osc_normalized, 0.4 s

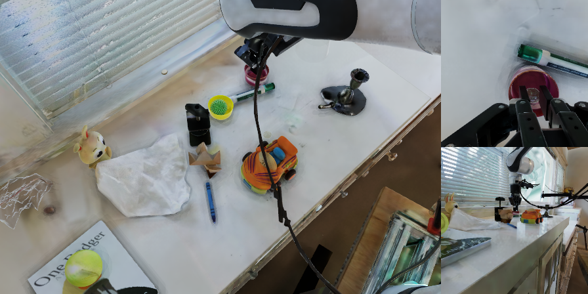R 542 -285 51, -3 0 -100, 29 96 -1, 17. Camera 323 208 666, 25 -38 -89, -84 -55 0

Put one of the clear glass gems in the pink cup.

[0.000, 0.000, -0.002, 0.006, 0.000, -0.001, 1.00]
